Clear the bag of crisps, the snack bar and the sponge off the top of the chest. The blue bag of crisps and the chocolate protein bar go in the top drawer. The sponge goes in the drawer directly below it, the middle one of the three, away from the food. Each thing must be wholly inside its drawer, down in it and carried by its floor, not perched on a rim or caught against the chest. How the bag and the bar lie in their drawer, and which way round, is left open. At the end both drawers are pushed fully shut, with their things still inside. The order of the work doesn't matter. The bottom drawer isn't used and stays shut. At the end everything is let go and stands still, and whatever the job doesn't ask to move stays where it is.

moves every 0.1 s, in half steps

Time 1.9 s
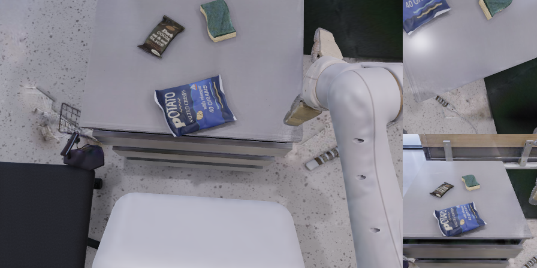C578 R547671320486588545472540413181e547647202

R500504496e500500496
R501516486498504506500e495500486
R503532472494508512500e491500472
R504548458491514516500e486500458
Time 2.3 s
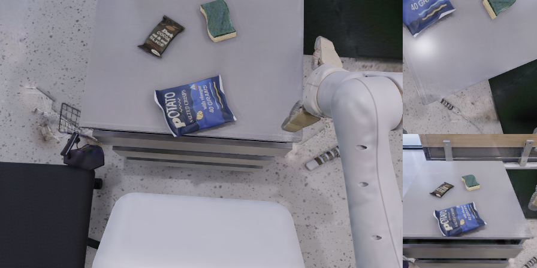C578 R547674317483588544468537413181e547647199

R504562448489518520500e480500449
R502570436489522524500e470500437
R499576426489526528500e461500429
R497582422489532532500e453500430
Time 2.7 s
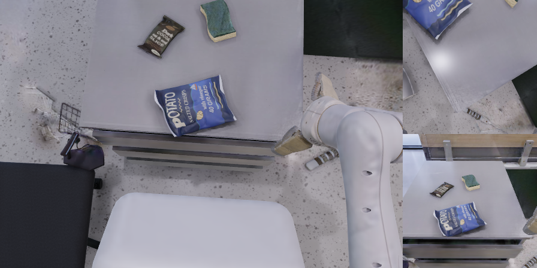C578 R546690303472587541447521418181e540647186

R495584420487538535500e445500432
R493582420487540537500e437500434
R491580424489544538500e434500443
R491580428491546538500e430500449
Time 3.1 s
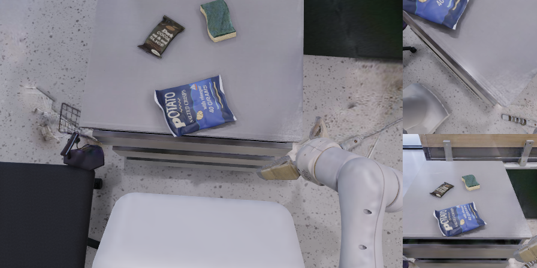C578 R543706288461581545423498437181e528647174

R491574432491546536500e428500455
R492568440491546532500e433500465
R492560448493544528500e435498473
R494552456495540526500e441498480
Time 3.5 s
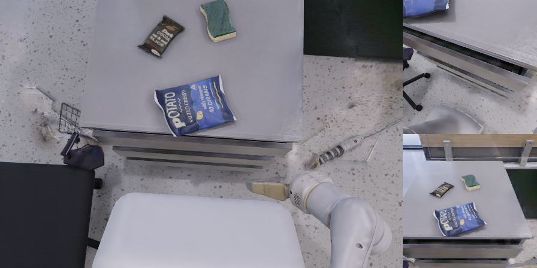C578 R541719277459574554410476464181e515647167

R497542464497534520500e451500486
R497532474497524514500e464500491
R497518484496514508500e480500495
R498508494498506504500e494500498
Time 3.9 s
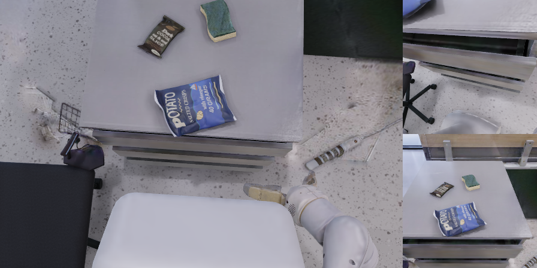C578 R541724273461571558408467478181e508647165

R500504498
hold
hold
hold
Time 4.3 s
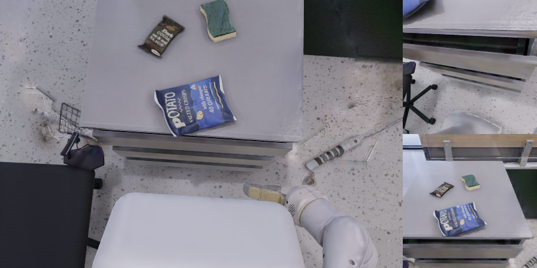C578 R541724273461571558408467479181e508647165

R495524520514500499460
R490550540528500499460
R482580555536500501460
R481592565544500500460
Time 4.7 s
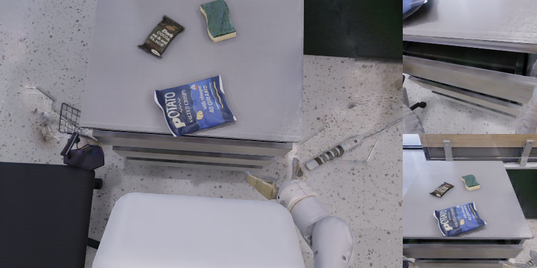C578 R539734283463557573407476472129e516649166

R483586567534500503460
R487572567524500505460
R491550570514498505460
R495540566504498506460
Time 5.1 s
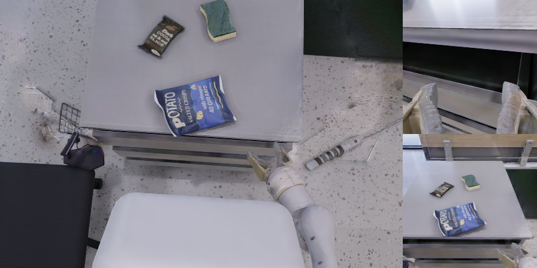C578 R538747297463545581407480469068e540658168

R497532568500498502460
R501530566500500502460
R500526558500498502460
R500522550500498502470
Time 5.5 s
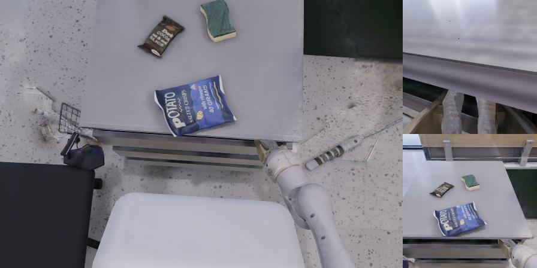C578 R538753309463545581407480468007e554663177

R500522508496500502487
R497524470492500502500
R497522428474500501500
R496520402458500502500
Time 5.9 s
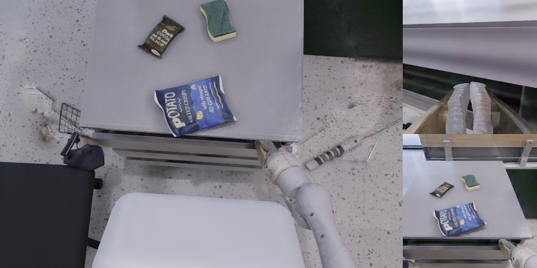C578 R537755303461553575408473471000e550659179

R497526382450500498500
R497528380450498498500
R497528378450498498500
R497528376452498498500
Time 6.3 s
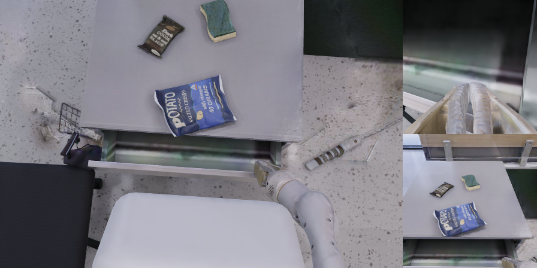C578 R536758285460572557408464481000e534648178

R495526380456496500500
R496520390458498502500
R497510418468500499500
R498506436476500499500
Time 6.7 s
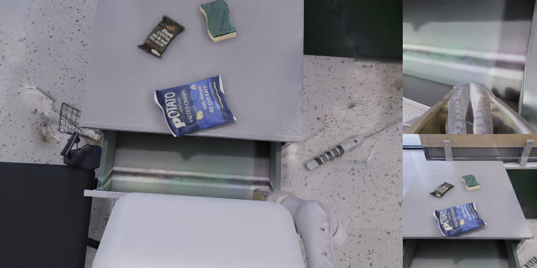C578 R535762262459586531409460492000e527647173

R499504466488500500500
R499504486
R500502496
hold
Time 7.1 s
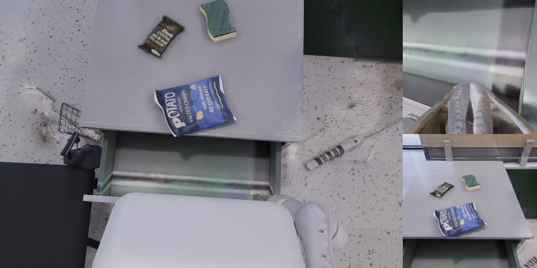C578 R535762259459587529409459493000e526647172

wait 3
R500464502498500500540
R500426508500498500540
R495394522506480492540
R487384529509462486540
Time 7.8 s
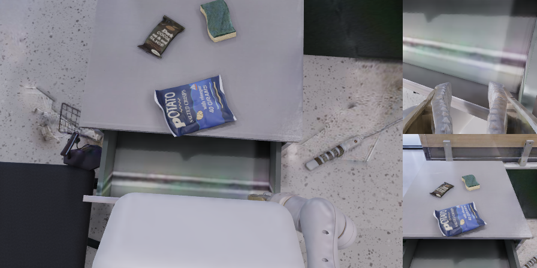C578 R534748259459588524409461484051e522647169

R479398531513450481540
R477418529513444479540
R473426525511440478540
R471426527513440479540
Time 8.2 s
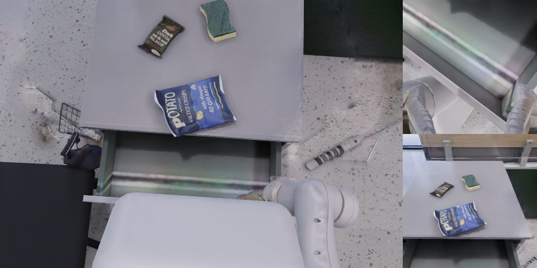C578 R531734263463592515417474451104e522647168

R469426527513440479540
R469428527511440480540
R465430533511438480540
R462434540513440479533
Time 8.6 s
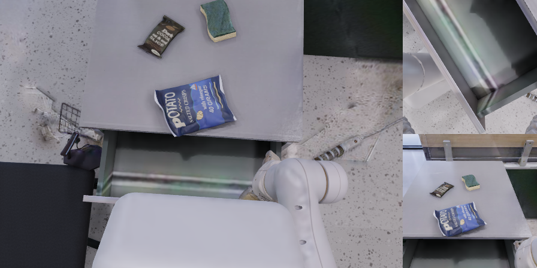C578 R525719268473596507447491415170e526647172

R450442556513440479518
R443450568511438480506
R429470589509442484500
R422488605509450486500
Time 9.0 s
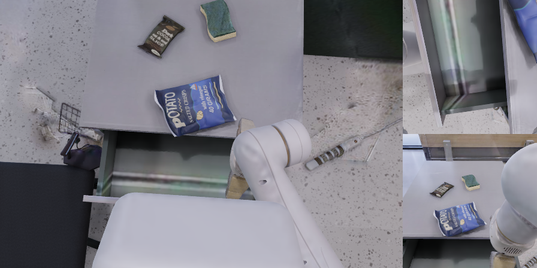C578 R514711282485599506485504401181e535647185

R416498611508454488500
R416502611506456488500
R416504611504456490500
R416504609504458490500
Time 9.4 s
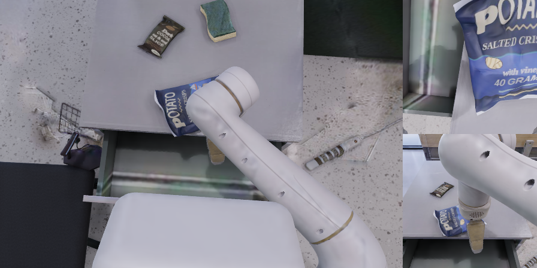C578 R502711302493599507512508401181e544648211

R429504591504464492500
R441504572504472494500
R466502539502486498500
R482500513
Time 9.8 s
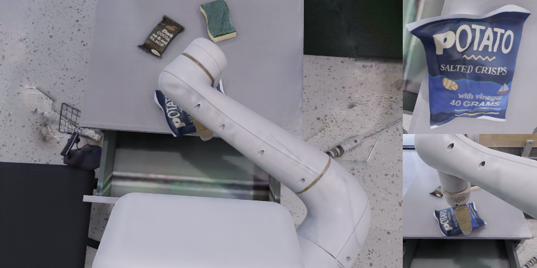C578 R492712316497600508531509405181e545650232

R494496502
R494496502
R496496502
R496496502
R494496502
R494496502
R494496502
R496496502
R496496502
R496498500
R496498500
R496498502
R496498502
R496498500
R496498500
R496498500
R496498500
R496498500
R496498502
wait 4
R498526502
R498552502
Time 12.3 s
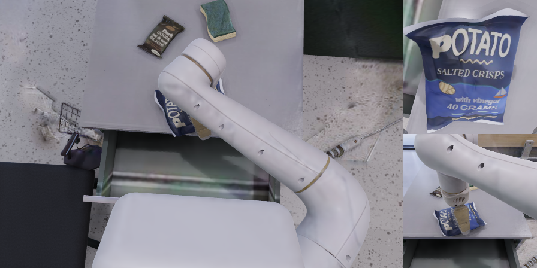C578 R490714317496600509532510406181e546650233

R504568502
R504568502
R502550502
R502532500
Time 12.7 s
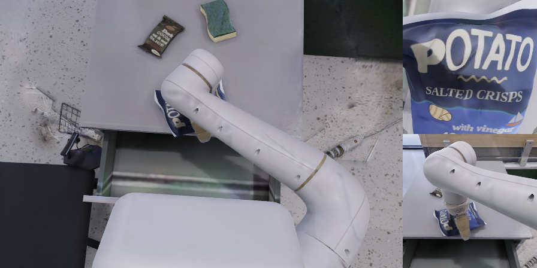C578 R490725317496600509532509406181e546651234

R502516500
R504506500
hold
hold
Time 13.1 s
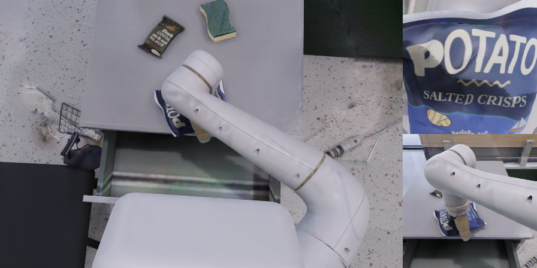C578 R490727317496600508532509406181e546651234

R502502500500500500460
R502504500500500500460
R502502500500500500460
R502502498500500498460
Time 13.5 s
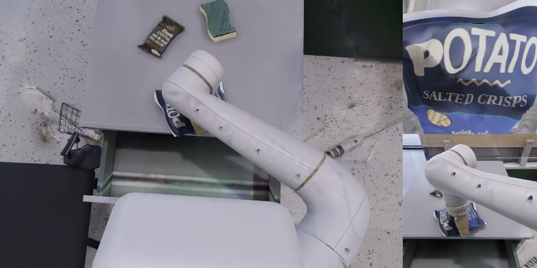C578 R491727318496600509531509406139e546651234

R502500498500500498462
R502500498500500500463
R500478490500500500464
R499456482500500500465
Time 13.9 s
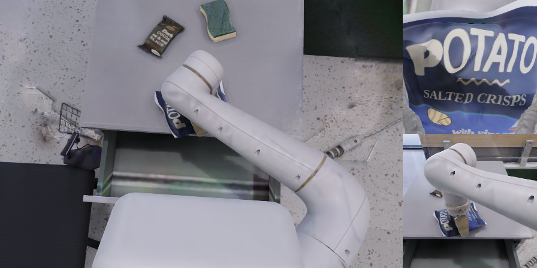C578 R491726317497600508531509405136e546651233

R497444482
R497446482
R500468490
R500488498
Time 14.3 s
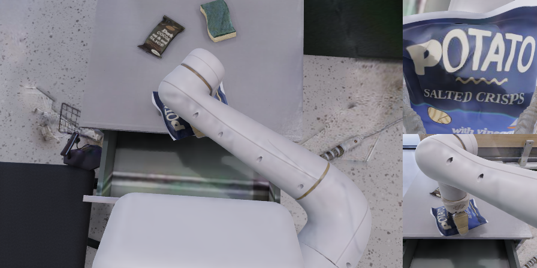C578 R490717314496600509531509405133e545650229

hold
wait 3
R492498460498510498490
R483498423494520498490
R476498387494526498490
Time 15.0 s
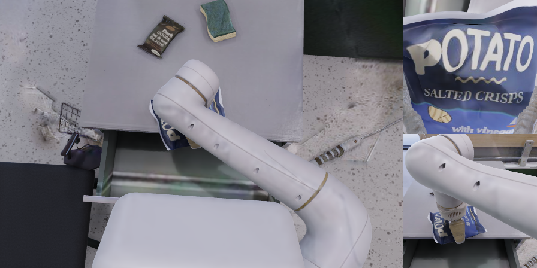C578 R488717303497600506522506403132e544649222

R475498373494532498490
R475502369494534498490
R475510373494532498490
R482552409496522496490
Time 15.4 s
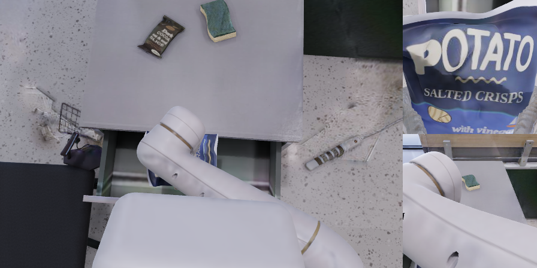C578 R483718280498600501501501400132e539646204

R490588444498514496490
R499610476498508498490
R502614494
R504610512
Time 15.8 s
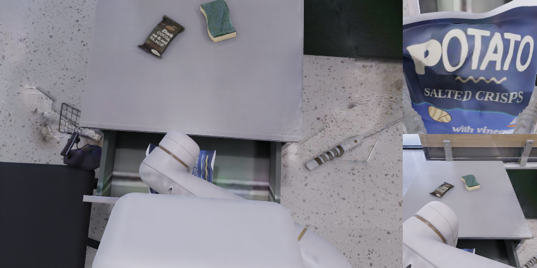C578 R482740275499600501494501400132e537647203

R505606522
R503606526
R503606524
R500612512
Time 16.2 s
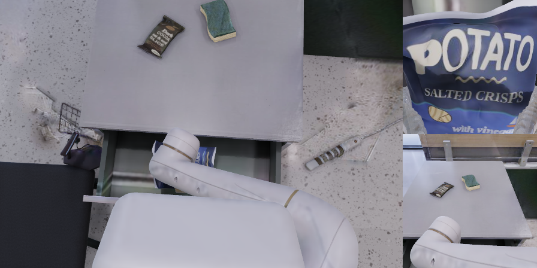C578 R482761281499600502493501400131e541649220

R498618502
R500610494
R500602492
R500568494
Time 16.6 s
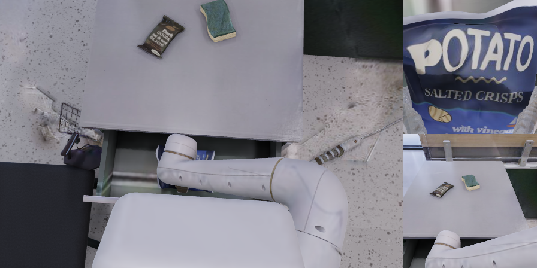C578 R482781281499600501494501400131e543652238

R500536494
R500514498
R502506498
R502504498
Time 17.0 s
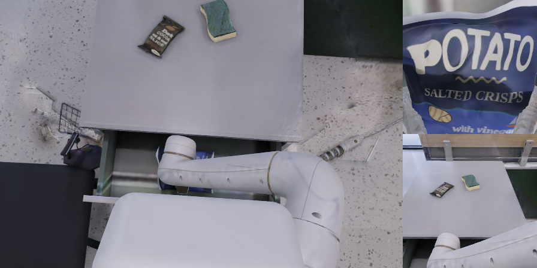C578 R482784280499600500494500400131e543653242

hold
hold
R502502500500500500529
R502502500500500500529
R500502498498500500523
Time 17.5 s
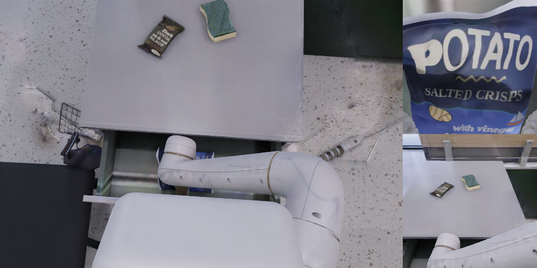C578 R482784280499600500494500400156e543653242

R500502498498500500505
hold
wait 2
R500462500
R500424500
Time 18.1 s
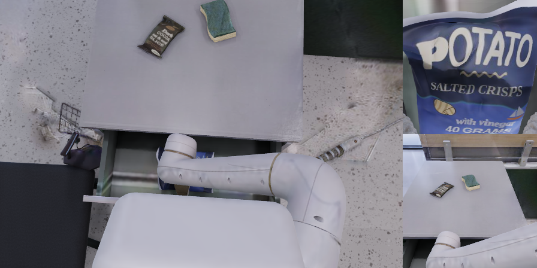C578 R482780280500600498495498400158e543653238

R500390502
R498374498
R497370480
R497376462
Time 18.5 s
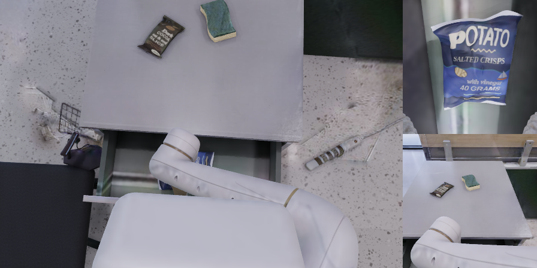C578 R482756276499600497495497400158e541648216

R493374466506514500500
R485370477506526500500
R482370495504538500500
R480372507502546500500
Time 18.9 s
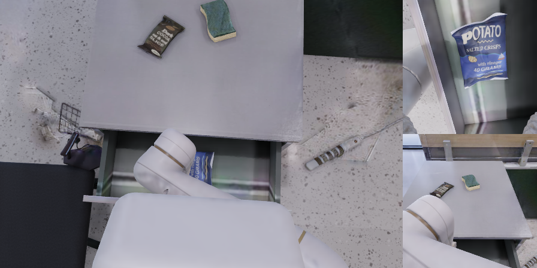C578 R479730272500600499473499404158e536646201

R477388537506554504500
R477402565510558506500
R478442595512556508500
R477476617514552509500
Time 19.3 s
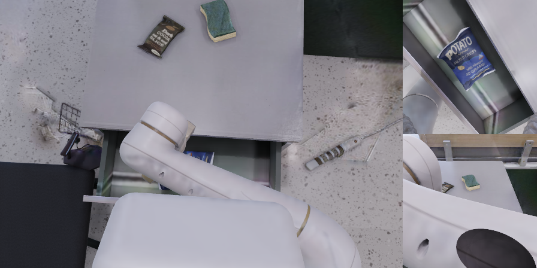C578 R475713288498600509436505424158e540648213

R479498627514548509500
R481504629514546509500
R481508629516548509500
R481508629516548509500
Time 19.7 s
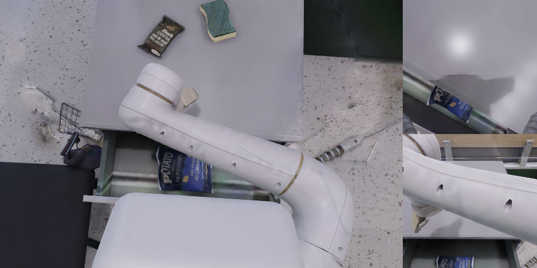C578 R472712314497597523412508453158e542651236

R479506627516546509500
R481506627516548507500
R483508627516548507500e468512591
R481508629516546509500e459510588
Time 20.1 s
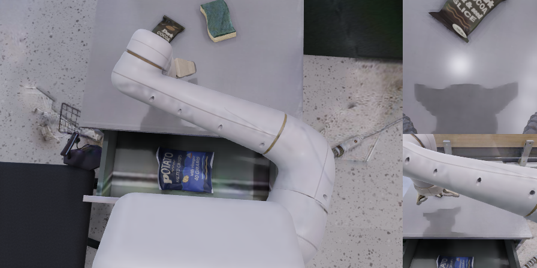C578 R469713341502594535401506488158e538655256

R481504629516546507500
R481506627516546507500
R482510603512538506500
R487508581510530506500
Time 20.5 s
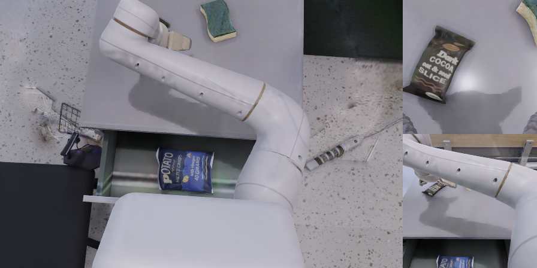C578 R466713364509589544402501519158e530658271

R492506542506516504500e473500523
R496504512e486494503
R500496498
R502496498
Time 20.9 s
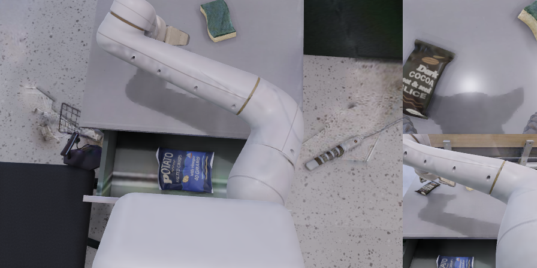C578 R465714368510589545403500523158e527659274

hold
hold
R474498507502494498500e490506512
R419498519510482498500e470522539
R369502525514472497500e454536560
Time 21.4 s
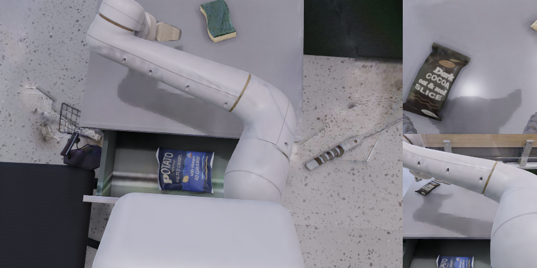C578 R456713371508586551401500516158e524660277

R386508514510478500500e458534554
R444508504504490502500e479518527
R486504501
hold
